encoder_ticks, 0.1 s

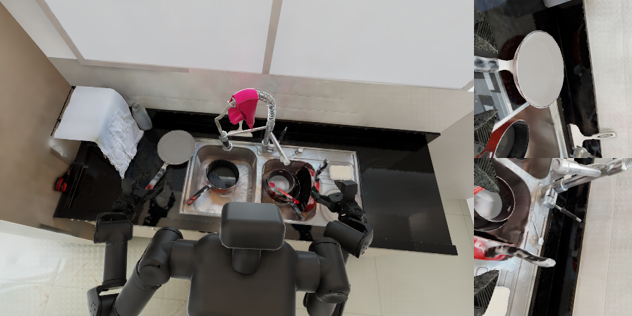R joints 19 -7 -27 -153 16 72 58, 373 -326 195, 77 24 -59, 27 -96 -3, 95. L joints 39 28 34 -115 25 19 -38, 368 421 96, 82 -32 -48, -36 -93 0, 72. Camera -28 30 1258, 41 2 -91, 8 -100 2
2268,1967,1738,303,2233,2869,2707,95,2490,2367,2437,739,2332,2262,1621,72

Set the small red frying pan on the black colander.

2268,1967,1738,303,2233,2869,2707,95,2457,2381,2420,793,2325,2235,1607,71
